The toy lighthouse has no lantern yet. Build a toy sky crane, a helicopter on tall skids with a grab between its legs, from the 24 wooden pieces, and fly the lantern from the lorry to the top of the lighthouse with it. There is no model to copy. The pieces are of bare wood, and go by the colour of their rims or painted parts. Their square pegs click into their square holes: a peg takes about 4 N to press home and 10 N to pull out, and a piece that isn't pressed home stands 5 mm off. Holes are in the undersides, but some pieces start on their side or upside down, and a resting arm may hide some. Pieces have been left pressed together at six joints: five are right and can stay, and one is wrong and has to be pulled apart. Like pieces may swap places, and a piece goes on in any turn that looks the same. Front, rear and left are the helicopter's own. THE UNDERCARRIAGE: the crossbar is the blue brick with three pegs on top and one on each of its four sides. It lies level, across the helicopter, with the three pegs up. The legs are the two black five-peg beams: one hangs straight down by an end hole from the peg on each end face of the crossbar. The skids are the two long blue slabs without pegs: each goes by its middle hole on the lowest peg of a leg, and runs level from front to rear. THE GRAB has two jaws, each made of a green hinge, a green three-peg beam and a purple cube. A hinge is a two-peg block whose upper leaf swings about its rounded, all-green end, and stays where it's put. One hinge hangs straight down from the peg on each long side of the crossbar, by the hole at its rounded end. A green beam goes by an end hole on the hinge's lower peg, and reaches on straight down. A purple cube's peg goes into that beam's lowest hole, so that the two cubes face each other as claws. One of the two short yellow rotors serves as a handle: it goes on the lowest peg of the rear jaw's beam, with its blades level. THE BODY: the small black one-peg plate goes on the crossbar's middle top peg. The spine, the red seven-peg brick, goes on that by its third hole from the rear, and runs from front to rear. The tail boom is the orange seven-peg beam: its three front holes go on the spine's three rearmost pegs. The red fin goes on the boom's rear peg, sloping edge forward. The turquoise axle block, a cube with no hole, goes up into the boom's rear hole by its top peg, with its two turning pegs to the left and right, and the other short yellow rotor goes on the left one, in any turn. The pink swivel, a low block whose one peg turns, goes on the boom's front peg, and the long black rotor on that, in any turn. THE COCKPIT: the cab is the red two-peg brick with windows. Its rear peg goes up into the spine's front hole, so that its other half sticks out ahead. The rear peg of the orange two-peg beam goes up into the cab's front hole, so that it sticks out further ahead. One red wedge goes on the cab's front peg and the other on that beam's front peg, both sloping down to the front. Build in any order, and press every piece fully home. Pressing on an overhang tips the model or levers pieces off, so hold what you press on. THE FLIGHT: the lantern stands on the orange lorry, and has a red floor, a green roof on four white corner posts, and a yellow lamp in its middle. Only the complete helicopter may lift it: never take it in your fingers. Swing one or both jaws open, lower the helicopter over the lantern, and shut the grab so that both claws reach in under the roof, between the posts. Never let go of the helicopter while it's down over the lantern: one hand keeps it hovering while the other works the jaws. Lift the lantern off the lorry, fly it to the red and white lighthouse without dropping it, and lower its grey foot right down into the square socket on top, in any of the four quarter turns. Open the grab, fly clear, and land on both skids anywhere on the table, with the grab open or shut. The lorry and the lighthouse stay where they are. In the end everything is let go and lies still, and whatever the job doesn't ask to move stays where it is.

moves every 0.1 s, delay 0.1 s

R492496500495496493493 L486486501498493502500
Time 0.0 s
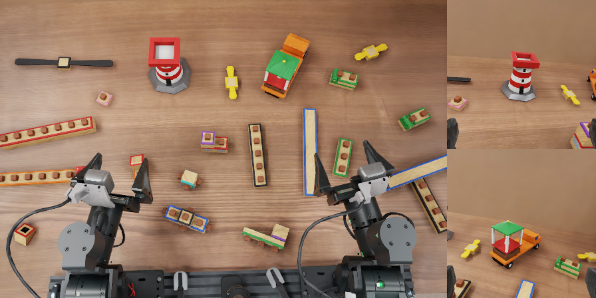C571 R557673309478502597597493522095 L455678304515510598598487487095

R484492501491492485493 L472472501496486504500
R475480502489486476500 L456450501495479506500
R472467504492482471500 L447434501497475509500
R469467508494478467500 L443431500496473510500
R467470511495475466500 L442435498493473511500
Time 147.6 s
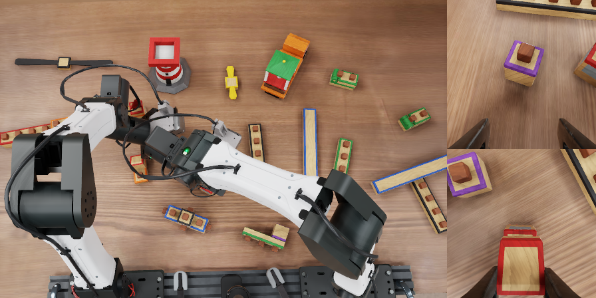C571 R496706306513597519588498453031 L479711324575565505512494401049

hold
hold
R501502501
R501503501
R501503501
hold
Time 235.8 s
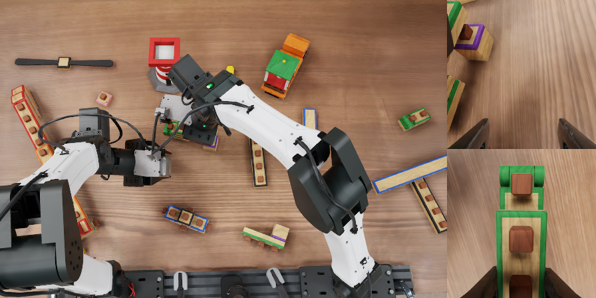C571 R486708328479597509522495598031 L471712309571569517499524403049

R502506498
R501505499
R500504499
R500504499
R500504499
R500504499
R500503499
R500503499
R500503499
R500503499
R500503499
R500502500
R500502500
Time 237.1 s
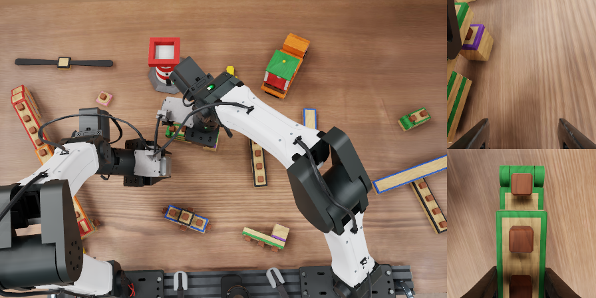C571 R487710328479597508521496598031 L471712309571569516499524403049

R500502500
R500502500
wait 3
R499499499499500501490
R499497499498499501490
R497496497
R494496495
R494497496
R495498497
R496499497
R496501496
R496501496
R496501496
R496501496
R497501496
R496501496
R497501496
R497501497
R497501497
R497498498
R498496498500499500490
R497496497
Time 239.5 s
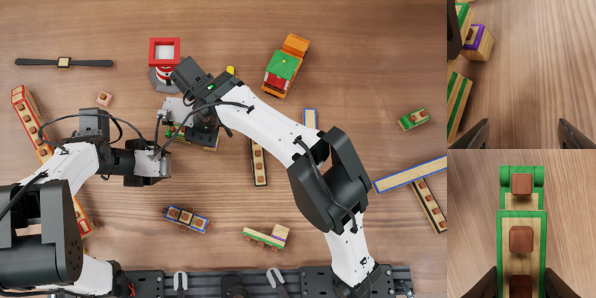C571 R486710327479597507521497598031 L471712309571569516499524403049

R497495497
R499493500
R501491503
R502491505
R502491505
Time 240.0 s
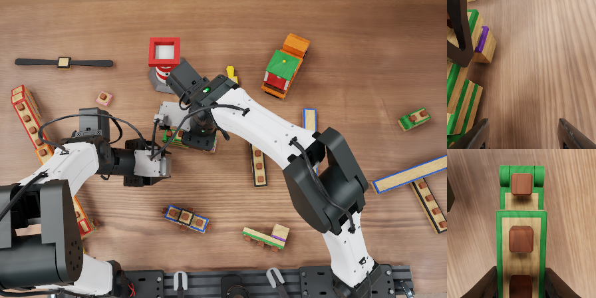C571 R485711325479598505519499598031 L471712309571569516499524403049

R502491505503502500490
R502491506503501501490
R502491505503501501490
R502492505
R501492505
R501492504
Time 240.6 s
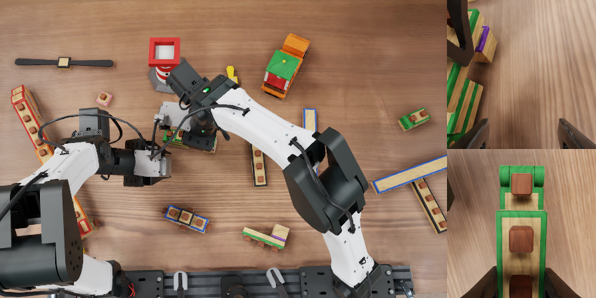C571 R485711325479598505520499598031 L471712309571569516499524403049

R500492503
R500492502
R499493502
R500496501
hold
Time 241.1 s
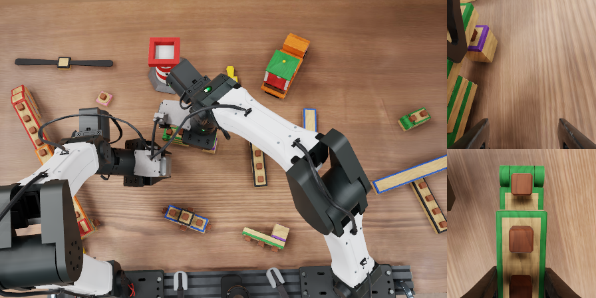C571 R485709326479597507520497598031 L471712309571569516499524403049

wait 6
R501502499
hold
hold
hold
R501500499
R501499499
R501501499
R501503499
R500504500
R500504500
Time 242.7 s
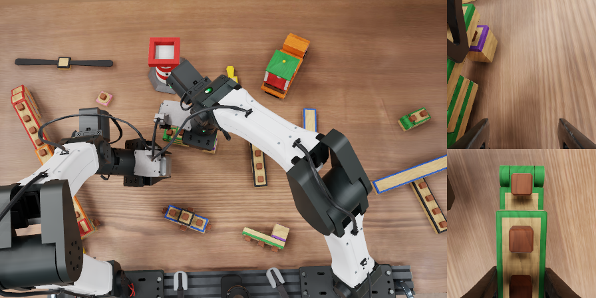C571 R485709325478597507520497598031 L471712309571569516499524403049

R500503500
R500502500
R500502500
R501502500
R500502500
R500502500
R500502500
R500502500
R500502500
R500502500
R500502500
R500502500
R500502500
R500502500
hold
hold
R500502500
hold
R500502500
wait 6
R501502499
R501503499
R501503499
R501503499
R501503499
R501503499
R501503499
R501503499
R501503499
R501503498
R501500499
R500496499
R500496499
R500495499
R500495499
R500495499
R500495499
R500495499
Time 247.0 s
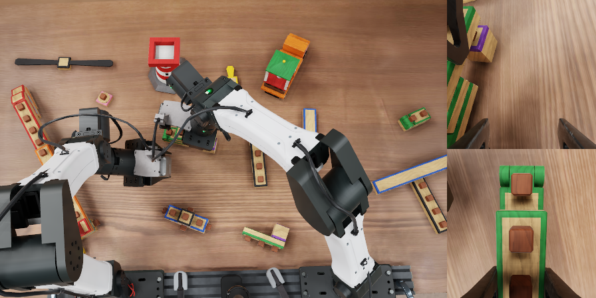C571 R485710325478597508520497598031 L471712309571569516499524403049

R499495501
R498495501
R498495502
R498495502
R498495502
R498495502
R498495502
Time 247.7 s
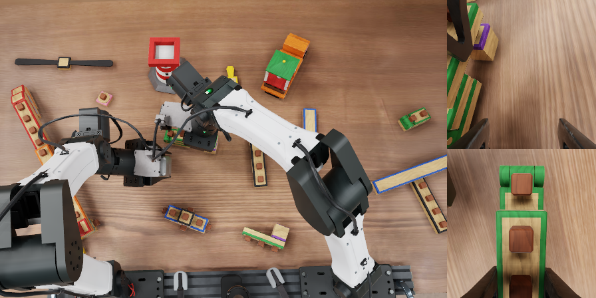C571 R486710325479598507520498598031 L471712309571569516499524403049

R498496501
R499497501
R499498500
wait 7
R502499501
R504499501
R503500500
R503501500
R503503500
R503504500
R503504500
R503504500
R504504500
R503504500
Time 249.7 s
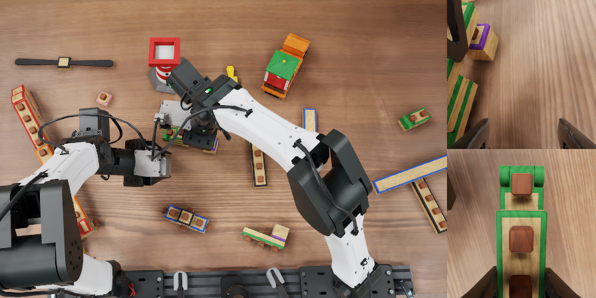C571 R485709326478597508520497598031 L471712309571569516499524403049

R504505499
R504504498
R503503498
R502502498
R502502498
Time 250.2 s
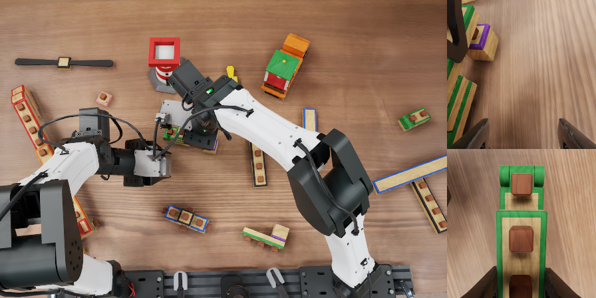C571 R486710326478597508520497598031 L471712309571569516499524403049

R502502498
R502502498
R502502499
R501502499
R501502499
R501502499
R501502499
hold
R501502499
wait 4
R500499500
R500496500
R499495500
R499493501
R498493501
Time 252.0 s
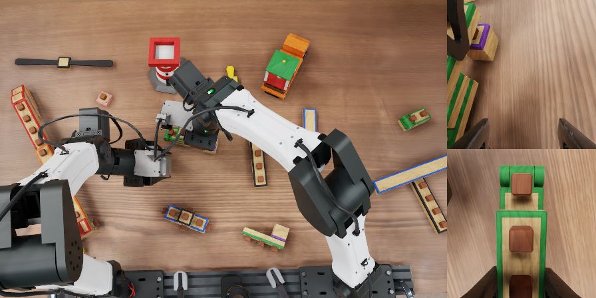C571 R486710325478597508520497598031 L471712309571569516499524403049

R498493502
R496493503
R496493503
R496493503
R496493503
R496493504
R495493505502500502490
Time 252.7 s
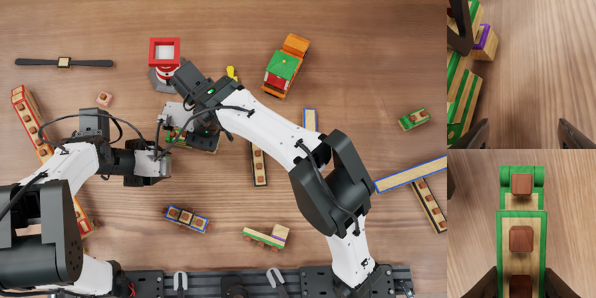C571 R487710325479598506520498598031 L471712309571569516499524403049

R495493505503500502490
R495494505502500502490
R496495504
R497496503
hold
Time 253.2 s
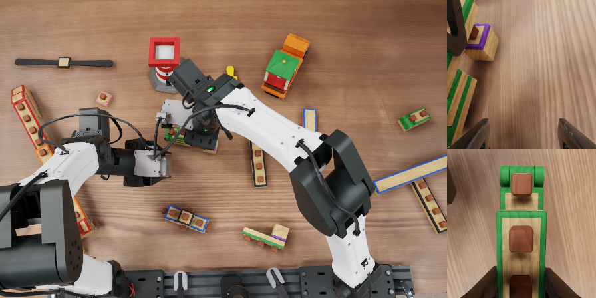C571 R486708325478597507520497598031 L471712309571569516499524403049

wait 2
R498502499500499501490
R498503498499499502490
R499504496
R500505495
R501506495
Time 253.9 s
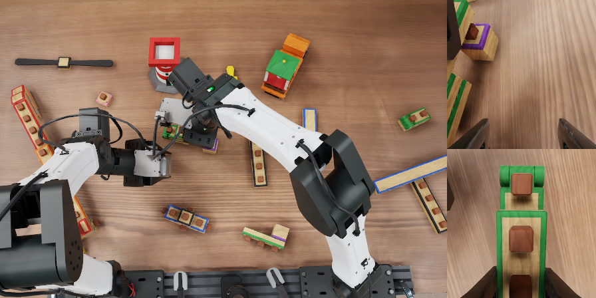C571 R485708326477597508520496598031 L471712309571569516499524403049

R502506494497499500490
R502508494497499500490
R502509494
R502509494
R503509493497499499490
R504509493497499499490
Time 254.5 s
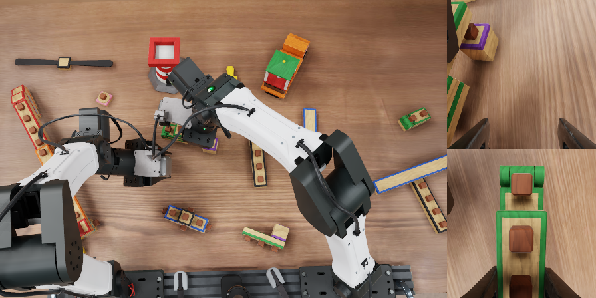C571 R485708327476597509520496598031 L471712309571569516499524403049

R504509493497499499490
R504509494497499499490
R503506496
R502504498
R501503499
R500502499
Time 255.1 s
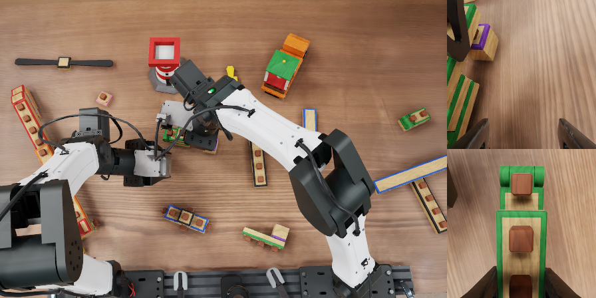C571 R486709325476597506519498598031 L471712309571569516499524403049

R500502499
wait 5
R501502499
R501502499
hold
hold
hold
hold
R502512498498500498490
R505524495497500496490
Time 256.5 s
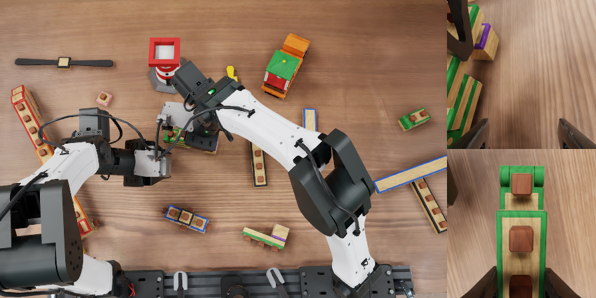C571 R486710325476597506519499598031 L471712309571569516499524403049

R510536490494500493490
R516544485491500490490
R515540485491500490490
R515539486492500490490
R515539486492500490490
R515539486492500490490
R509524492495500494490
R503509498498500498490
R501502499500500499490
R498495501501500500490
R499495501
R499495502
R499495502
R499495501
R499495501
R499495501
R499495502
R499495502
R498495503
R498495503
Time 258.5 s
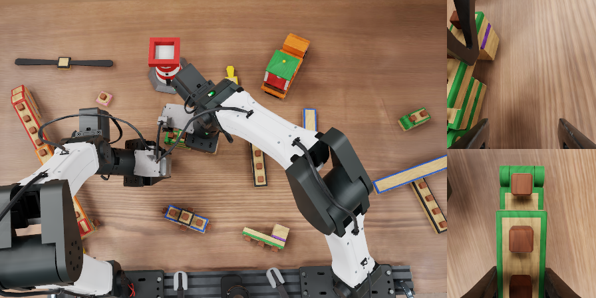C571 R486712325477597505519499598031 L471712309571569516499524403049

R498496503
R499497503
R499498502
hold
hold
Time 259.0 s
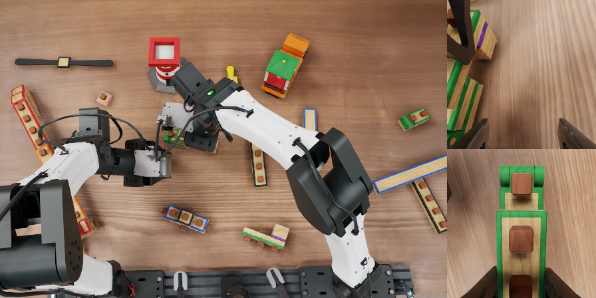C571 R486711325477597506519498598031 L471712309571569516499524403049

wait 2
R500502500
R500504500
R500506500
R500507499
R500507499
R501507499
R501507499
R501507498
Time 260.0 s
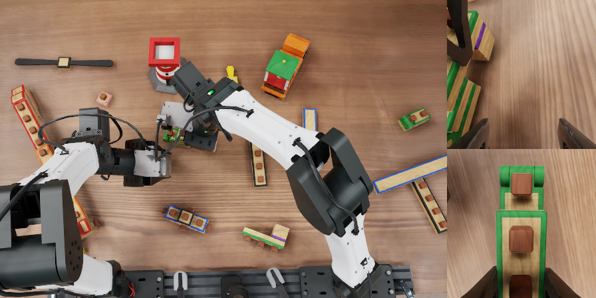C571 R485711326476597507519497598031 L471712309571569516499524403049

R502507498
R503508497
R503508496
R503507496
R502505498
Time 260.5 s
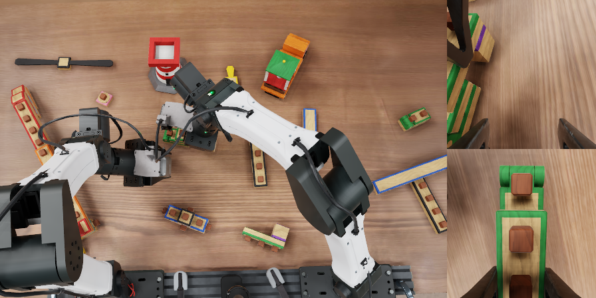C571 R485712326476597507519497598031 L471712309571569516499524403049

R501503499
R500503499
R500503499
R501503500
R501503500
R500502499
R500502499
R500502500
R501502500
R500502500
R500502499
R500502499
R501502500
R501502500
R500502500500500500519
R500502499500500500519
R500501499500500500516
R500495500
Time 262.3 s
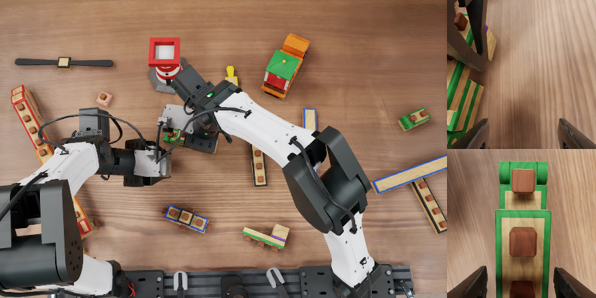C571 R486715325477597506519499598048 L471712309571569516499524403049

R499490502
R498490502
R501479502
R504468502 L499500500
R506456503503501502500 L495485503498493504500
R504443508505501504500 L492470506495487507500
R504443520506508505513 L485460511494477510500
